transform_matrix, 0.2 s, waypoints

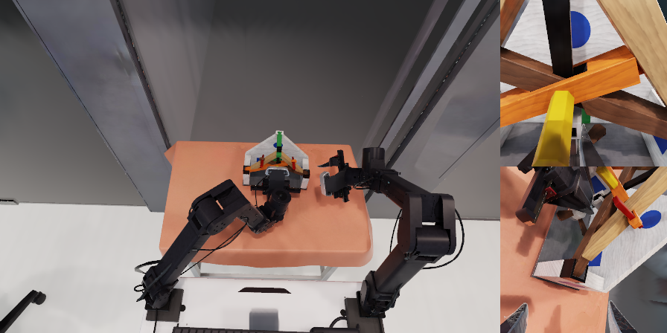R 388 -198 131, 43 66 -62, 71 18 69, 60. L 423 -40 82, 98 -4 -18, -4 -100 0, 17. Camera -172 36 991, 57 2 -82, 3 -100 0
right matrix: -0.561 0.706 0.432 0.388 0.730 0.178 0.659 -0.198 0.389 0.685 -0.616 0.131; gripper: 0.060
left matrix: 0.183 -0.045 0.982 0.423 -0.008 -0.999 -0.044 -0.040 0.983 0.001 -0.183 0.082; gripper: 0.017

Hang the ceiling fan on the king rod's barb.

right matrix: -0.561 0.706 0.432 0.388 0.731 0.178 0.659 -0.197 0.388 0.686 -0.616 0.131
left matrix: 0.168 -0.056 0.984 0.398 -0.007 -0.998 -0.056 -0.054 0.986 0.002 -0.168 0.080
